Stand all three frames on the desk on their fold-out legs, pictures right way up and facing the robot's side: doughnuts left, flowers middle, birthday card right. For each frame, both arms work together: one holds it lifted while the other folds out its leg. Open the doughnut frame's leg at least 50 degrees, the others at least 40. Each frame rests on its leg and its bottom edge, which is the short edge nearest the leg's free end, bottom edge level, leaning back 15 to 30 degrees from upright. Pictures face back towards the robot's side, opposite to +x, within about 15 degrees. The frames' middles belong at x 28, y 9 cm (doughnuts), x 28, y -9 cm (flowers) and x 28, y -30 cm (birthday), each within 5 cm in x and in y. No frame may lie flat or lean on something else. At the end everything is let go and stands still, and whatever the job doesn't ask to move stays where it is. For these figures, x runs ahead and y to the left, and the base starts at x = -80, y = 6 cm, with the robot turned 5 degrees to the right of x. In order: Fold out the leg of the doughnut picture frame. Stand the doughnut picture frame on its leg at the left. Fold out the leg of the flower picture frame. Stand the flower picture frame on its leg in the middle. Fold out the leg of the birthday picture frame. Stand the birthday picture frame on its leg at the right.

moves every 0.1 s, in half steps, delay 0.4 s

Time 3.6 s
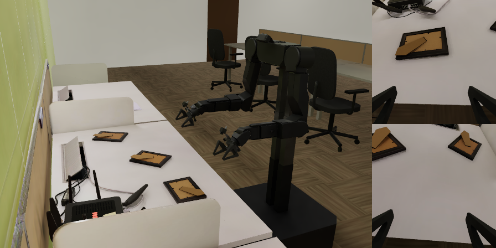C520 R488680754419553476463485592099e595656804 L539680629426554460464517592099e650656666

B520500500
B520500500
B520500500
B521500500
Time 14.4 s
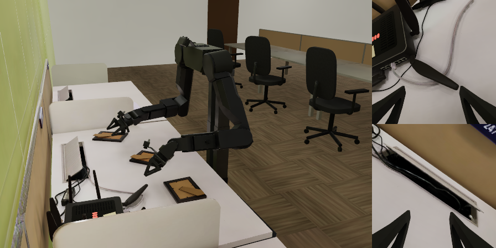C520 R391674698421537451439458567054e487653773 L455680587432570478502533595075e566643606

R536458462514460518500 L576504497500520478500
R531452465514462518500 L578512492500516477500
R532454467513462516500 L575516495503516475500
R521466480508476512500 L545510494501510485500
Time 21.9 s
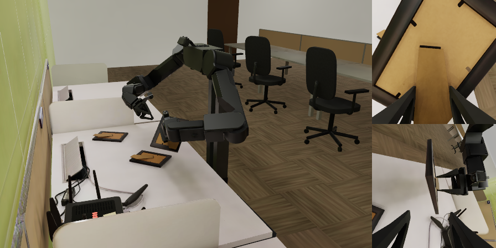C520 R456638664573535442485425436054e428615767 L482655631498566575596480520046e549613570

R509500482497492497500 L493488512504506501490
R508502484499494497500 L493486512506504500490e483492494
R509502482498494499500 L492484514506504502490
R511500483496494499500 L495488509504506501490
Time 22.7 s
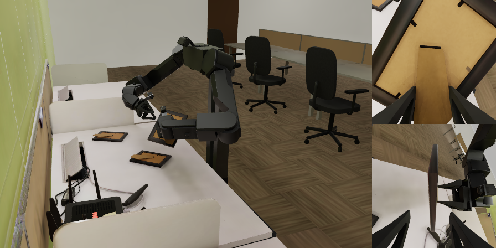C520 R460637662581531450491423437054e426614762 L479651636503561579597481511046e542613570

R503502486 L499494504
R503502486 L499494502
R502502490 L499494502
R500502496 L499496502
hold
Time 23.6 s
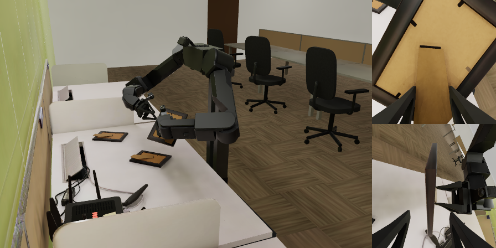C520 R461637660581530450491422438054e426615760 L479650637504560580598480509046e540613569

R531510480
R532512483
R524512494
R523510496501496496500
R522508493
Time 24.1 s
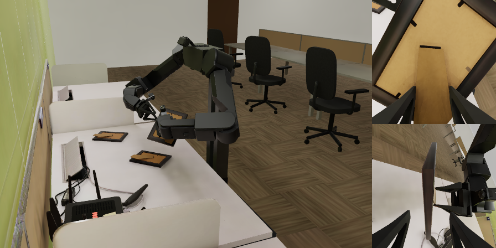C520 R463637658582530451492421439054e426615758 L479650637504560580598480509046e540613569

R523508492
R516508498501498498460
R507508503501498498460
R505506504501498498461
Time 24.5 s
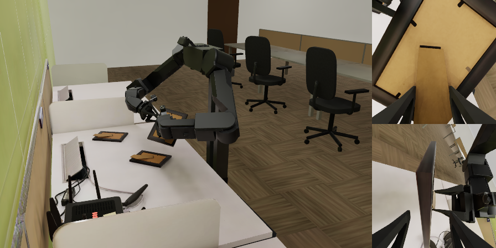C520 R467638655582530452493421439054e427617755 L479650637504560580598480509046e540613569

R504504501501500498481
R504498500498500499486
R504498500498500499487
R504498500498500499487
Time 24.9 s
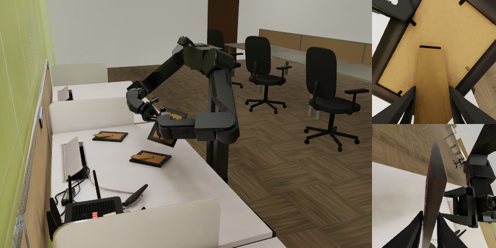C520 R468640655583530453493422438017e427618753 L479650637504560580598480510046e540613569

R504498501504500500490 L498500499494502500490
R504500501509500499490 L499498497487502499490
R502500501515500499490 L499494497478506500490
R503498497520498499490 L497490497474508501490
R502494494521498502490 L496486494470508501490
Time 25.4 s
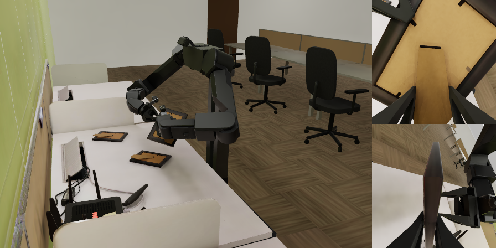C520 R468640655583530453492423437014e427618753 L478650637504561579598480510046e540612569

R506496496522498500490 L498488495470508501490e466460483
R506498496522498500490 L499490497471508502490
R505500493522498500490 L496490494470510501490
R502498494522498500490 L494490498470510501490
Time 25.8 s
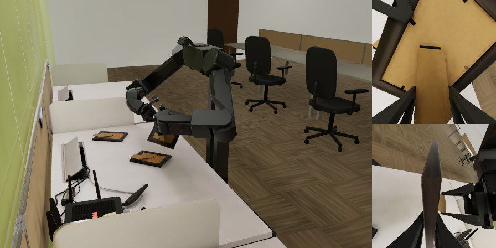C520 R468641656583536456492431428014e426617751 L478651637508572569598481509046e536609568

R501500498524498499490 L494490500469510503490e452458490
R498500499513498499490 L497492503484506502523e464458488
R500496496 L498492495492504503523
R505496498 L501498496497502501519
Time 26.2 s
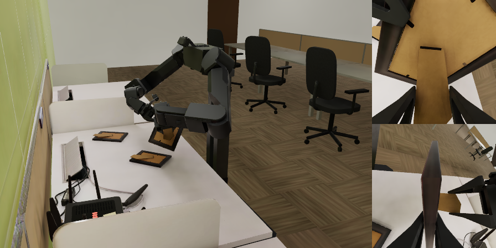C520 R469642655583542463492444417014e424615746 L478649636512585551598481508046e530603565

R502496501e494488498 L505502493
R502496501e494488500 L503502493
R497496503 L501502492
R494496500 L502500494
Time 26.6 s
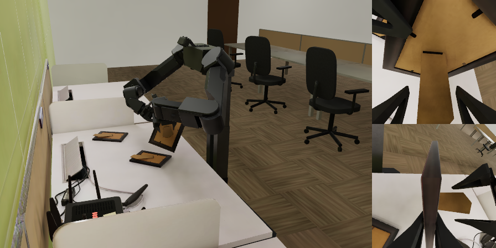C520 R469643655583545467492451413014e424614743 L477648637513589544598483506065e524598564

R496498500 L501500496
R496500500
hold
hold
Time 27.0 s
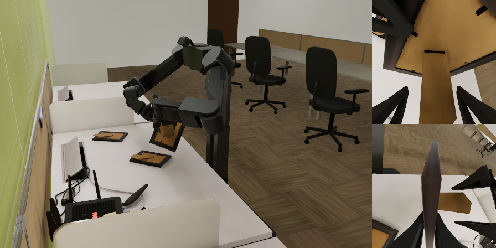C520 R470643655583545468493451413014e423613742 L477648637513589543598483506067e524598564

hold
hold
hold
R496508500502508494490 L497486492501500503500
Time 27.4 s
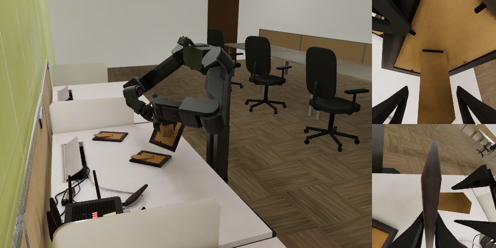C520 R469642655583545468493451413014e423613742 L477648637513590543598483506067e524598564

R492514499504516489490 L494470487500500504500
R489522506505526481490 L491462484501500509500
R484526513506534474490 L492462486502502511500e505454487
R481526523508536473490 L493468491502504511500e505458487
R482524525509534471490e537536566 L495476485498504512500
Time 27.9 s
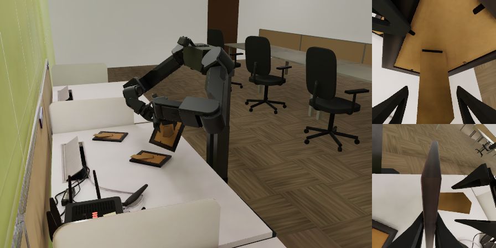C520 R469642654583544466490452413014e424614743 L477647636513590542598483506067e524596563

R481520522507532471490e530526561 L499486497503504510500
R477532527512530475490 L499488497502504511500
R481532521513532471490 L497492501504504512500
R483532515513530471490 L500494504504504512500
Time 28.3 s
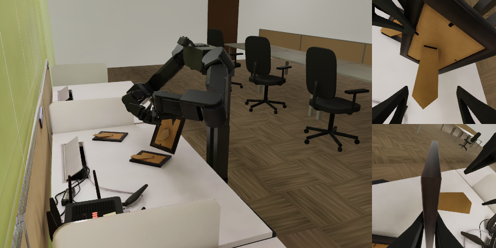C520 R468646656581529448461461417014e432625753 L475639633506590543600491504067e526589561

R474530501513528471490e526518523 L501498503504502512500
R467532491515528472490e517514511 L500498504504504512500
R467544481519524473490 L502500505504504512500
R474550473520524469490 L502500507504504512500
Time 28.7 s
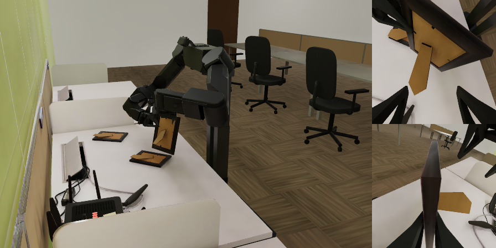C520 R466650659575521437442475422014e437629760 L475637633501590545600499501067e528588561

R476554456523522468490 L502502505504504512500
R486548443520518469490 L500502506504504512500
R498532461512508481490 L502502505504500506500
R495534464513508484490 L502502505502502507500
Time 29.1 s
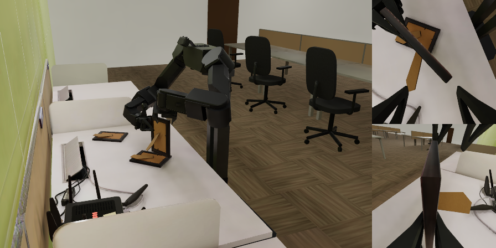C520 R458655657565515425425496434014e441632762 L474636633494588546600508498067e531590561

R484540457517512479490 L500502504503502510500
R489532457513508484490 L502500507503502508500
R494530466514506486490 L503504503502502507500
R491528473515508484490 L501502503501502509500
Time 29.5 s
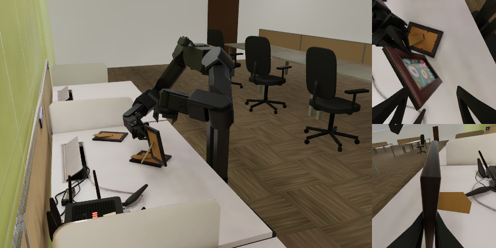C520 R454664649558514419419518445014e442635755 L474637634489587548599515496067e533592561

R494530472514508486490 L502502505503502508500
R503520480508504490490 L502502505
R510516487 L503502503
R511514489
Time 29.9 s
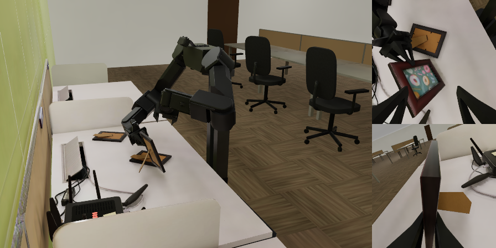C520 R450670643553517417418534454014e442636750 L474637635484585549598521495067e535593561

R513516490
R513512490
R513510490
R513510490
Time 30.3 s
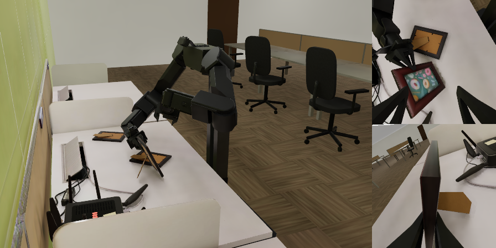C520 R448676642550519416418541460014e442636746 L474637636482585550597524494067e537595562

R513510490
R513506490
R513504490
R513504490
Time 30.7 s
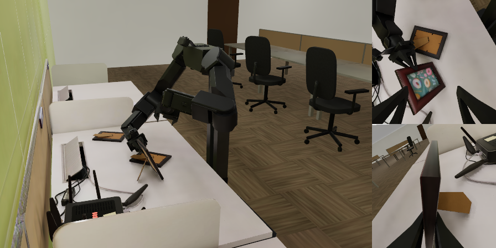C520 R448679642550519415418541461014e442636745 L474637636482584551597524494067e537595562

R514504492
R514502492
R514502492
R514502492
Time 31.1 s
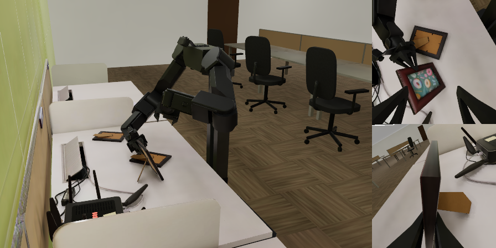C520 R448679641550518415418541460014e442636744 L475637636482584551597524494067e537595562

R513502494
R510504497
R504502500
hold
R503502499500498500531 L500500500500500500487
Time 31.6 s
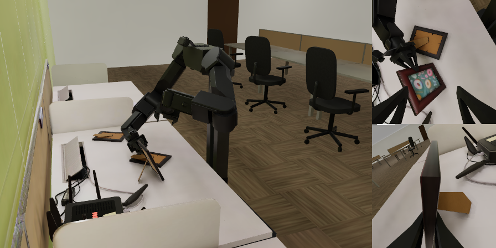C520 R449679640551518416418540459014e442637743 L475637636482584551597524494067e537595562

R503506499500498500531 L500500500500500500487
R502508501502500501526 L500500500500500500492
R497502501500502500506
R485494522
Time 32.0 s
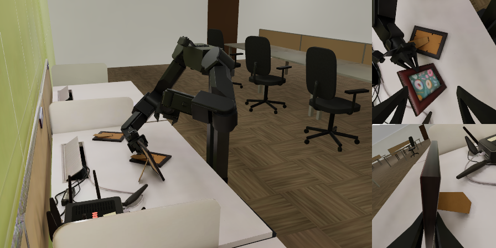C520 R449679640551518416418540459016e442637743 L475637636482584551597524494064e537595562

R474490539
R459492561502498505500 L496502505
R448496579506496513500 L493502512501498503500
R453498566506488524533 L489502524502498507500
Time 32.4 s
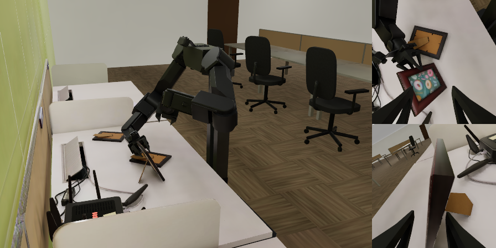C520 R450680640552518417419540458043e442637742 L475637636482584551597524494053e537595562

R471498547507480533533 L488504536503498510500
R485496528505476532520 L488504542503500510500
R493500529506474530500 L490504541503500510500
R487504527506476528500 L489502539503500508500
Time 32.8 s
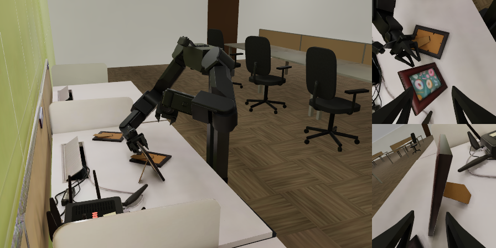C520 R445682651555525421419536455056e439634747 L473637636479584550596526496053e536596562

R490504526506474528500 L492502538503502508500
R491500524504474527500 L487502534503502510500
R492498521504474527500 L491504535503502508500
R497498518505472526500 L490502532503500508500
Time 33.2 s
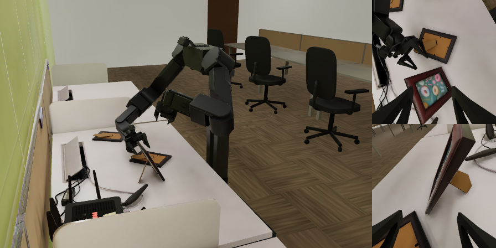C520 R445683654561539431421524443075e435629747 L471638643473582550595532498053e534601564

R497498518504470527500e466456487 L492500531503502508500
R497496518503470527500e467454485 L493500529502502507500
R498498523504468527500 L489500528502502507500
R498498521503470525500 L491502529503502508500
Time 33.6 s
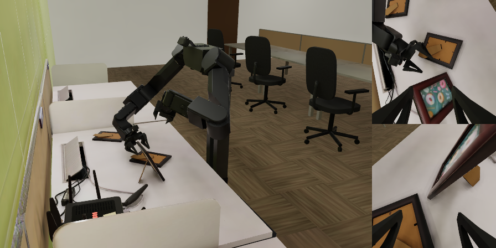C520 R444686659564556448431512428075e430623744 L468639649468580551592538498053e531607567

R500500522503468525500 L494502528504502506500
R499496519502468522500 L496502526504504506500
R501494515501468524500 L491498524501504509500
R503496514501468524500 L493500523502502507500
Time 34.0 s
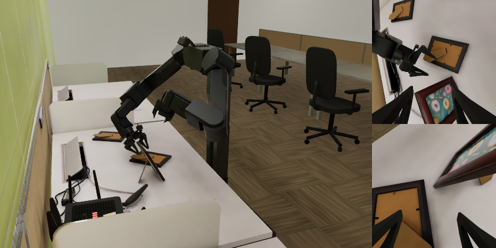C520 R444687662563568461444504417075e426617741 L466639653464578551590543498053e528610569

R508494512500466522500e482462480 L492500525503504508500
R507496516500466522500e480460479 L493502523504504506500
R502496518501464526500 L492500521502502505500
R504498519501466524500 L493500519502502507500
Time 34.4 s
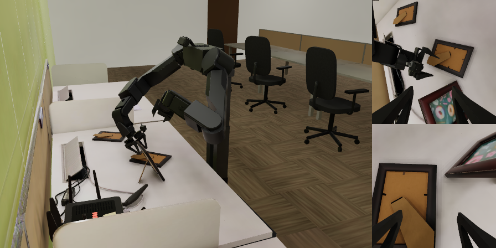C520 R442689667555581478465499406075e422611738 L464639657460575552587549497053e526615571

R509498516500466522500 L494500521502504507500
R508498514500466522500 L496498522502504505500
R508498514500466522500 L492498521502504505500
R508500514500466522500 L494500521504506506500
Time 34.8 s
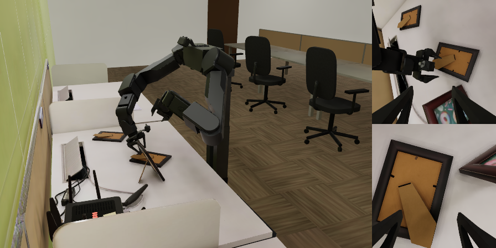C520 R441690671545588490484497401075e420605735 L463639660458573553585552496053e525617573

R508502514500466522500 L493502519502504507500
R508502514498466521500 L494504517502504505500
R508504512498466521500 L493500519502504505500
R512510509500478511500 L496502511
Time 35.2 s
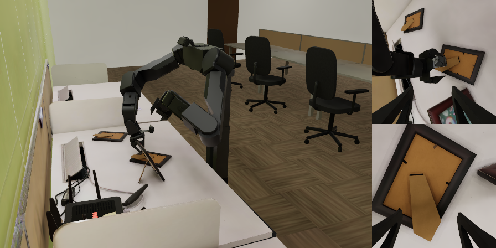C520 R441692674531595500506498400075e418602732 L461639663455571555583556495053e523620575

R513514501499490502500 L497502507
R507516498 L499504502
R504516501
R505520504 L499504502
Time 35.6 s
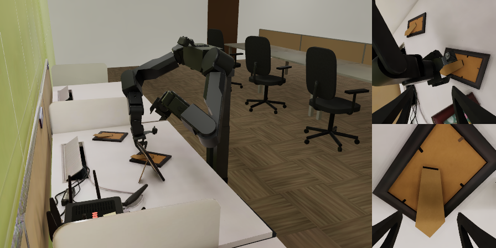C520 R441695678515599505528501404075e418600728 L460639666454568557580560493053e522622577

R504520506
R503520503
R502518505
R501512503
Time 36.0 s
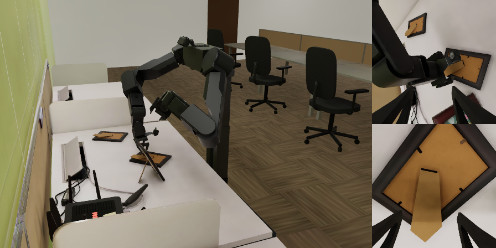C520 R441696677515599504530500405075e418600727 L460639666454568557580560493053e522622577

R501506503
R501504503
R501502503
R501502503
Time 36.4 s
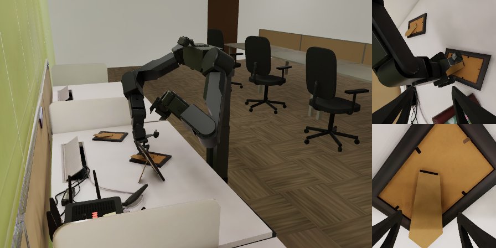C520 R442699677515599505530500405075e419602726 L460639667454568557580560493053e522622578

hold
hold
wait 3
R500508506
R502514511500504500500
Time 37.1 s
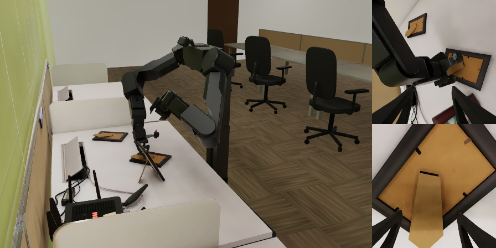C520 R442699677515599505530500405075e419602726 L460639667454568557580560493053e522623578

R505520515
R506520513
R496516509
R492516510
R494516510
R496516509
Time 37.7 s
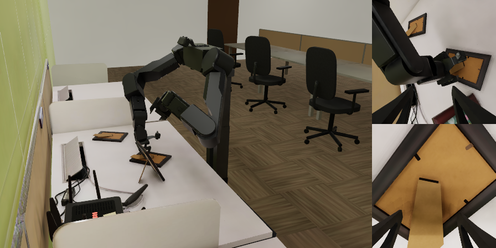C520 R444702678516599505530500405075e420604726 L460639667454568557580560493053e522623578

R497510507502502501460
R495508509502502501460
R497508507500502500466
R499502508500502500485
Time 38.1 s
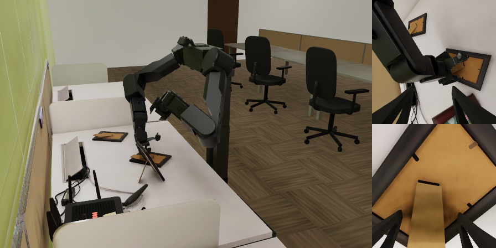C520 R444704678516599504529499404075e421606727 L460639667454568557580560493053e522623578

R499502508500502500486
R499502508501500498486
R499476508 L497500503501502503500
R497450507 L495500509
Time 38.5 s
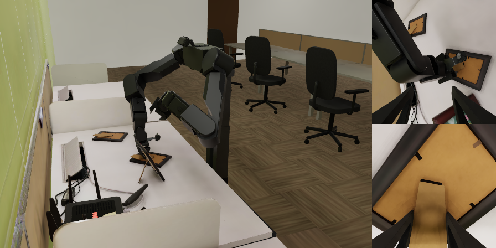C520 R443704678516599504529500404044e421606727 L460639667454568557580560493053e522623578

R493428508498500495490 L496500511501502503500
R483418500491498490490 L496500509500502504500
R474420505488496480490 L497502507500502504500
R472430517487492472490 L499502508500504504500
R464440531489490472490 L499500508
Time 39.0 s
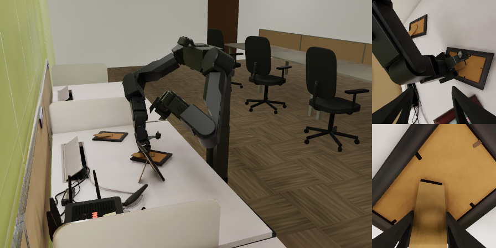C520 R444701681517598507530502404044e420603728 L459639668453567558578562493053e521623578

R463448541494492472490 L499500508501502503500
R466452538492492471490 L498498510500504504500
R464454531491494473490 L498500510
R457458533492496476490 L498502512500504504500
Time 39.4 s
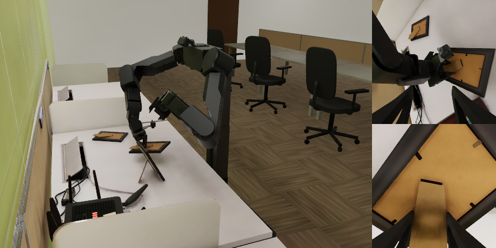C520 R441686681537593500534487407044e415591734 L458639669452565558576564492053e521625580

R455456532493496474490e498488551 L495502513500504504500
R459460529492498476490e501496548 L497504514501504503500
R465464514489502479490 L497504514
R476470512492500482490 L496506511500502500500
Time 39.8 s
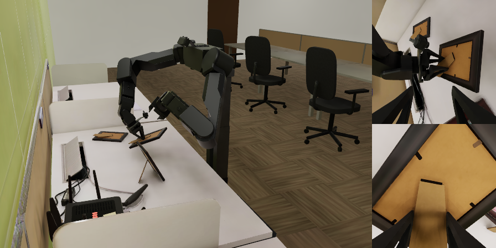C520 R440678686556583499537473411044e413584741 L457639671450564559574566491053e520625580

R481480505495502492490 L498508506
R480482507497504492490 L496508505
R484478507495502490490 L496508505499500502500
R483478506495504492490 L495508507
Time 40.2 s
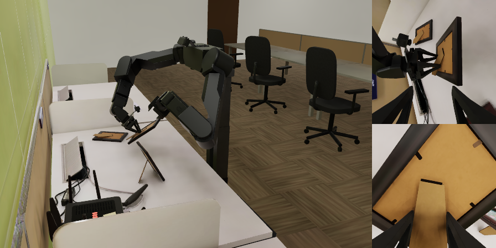C520 R435671691570571500537463415044e412582746 L456638673450562561572569489053e519627582

R483476506495504492490 L500508506
R483476506493504491490 L498508506
R483478504493504491490 L496508505500502500500
R483480504497504492490 L496508505
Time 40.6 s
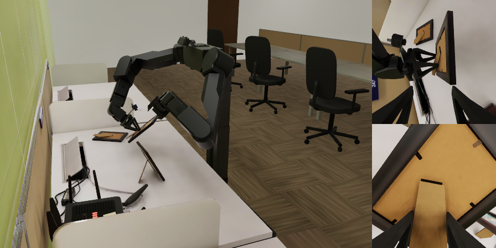C520 R434669693575566501536460416044e413582747 L455639674449561560571570489053e518628583

R485486501497504497490 L497506501
R488490498496504500490 L500504500
R490490498 L500504500
R492490499 L500504500
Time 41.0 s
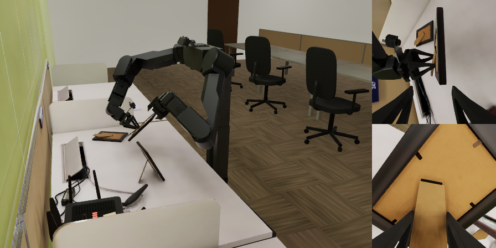C520 R434666694579561501535456417044e413582748 L455639676449561561570570488053e517628584

R492490499 L500504500
R494492500
R498496499
R499496497
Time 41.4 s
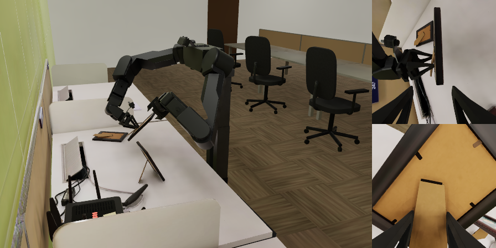C520 R433666694580560500534455417044e413582748 L455640676449561561570570488053e517629584

hold
hold
L491510507
L483520515
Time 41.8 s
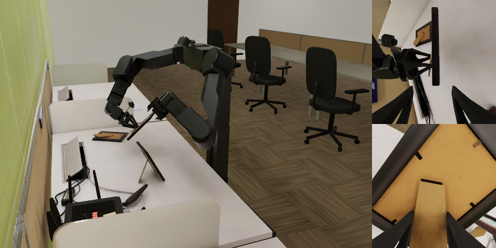C520 R432665694580560498533454417043e413582749 L455640676450561561570570488053e517629584

L479526520503500499500
L480526518
L483528517503498497500
L485524516
Re497490490 L493518512
Re497492490 L496508505500500500460
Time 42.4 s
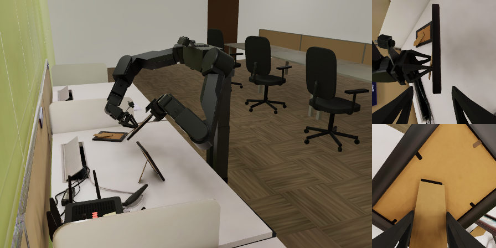C520 R432665694580560498533454417043e413582750 L452643678450560562570570488053e515631587

R499506508 L499502502500500500460
R507510505 L500502500500500500460
R508508501 L500502500500500500481
R506506500 L503502499500500500487
